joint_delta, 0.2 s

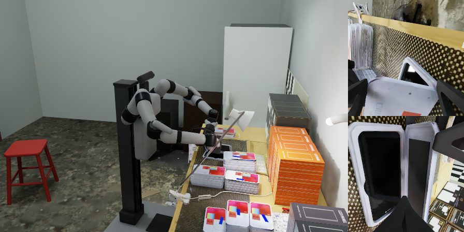R joints -53 39 -46 -77 -44 -70 -19, 512 -55 76, -2 77 -64, -3 64 77, 0. L joints -47 55 -57 -108 -26 -41 -25, 433 0 60, 2 -83 -56, -23 54 -81, 86. Torso joints 520. Base. Camera 836 -1656 863, -32 88 -34, 94 35 0

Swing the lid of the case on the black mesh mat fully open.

R500496496499503505496500 L506503503506498495507489 B500500500
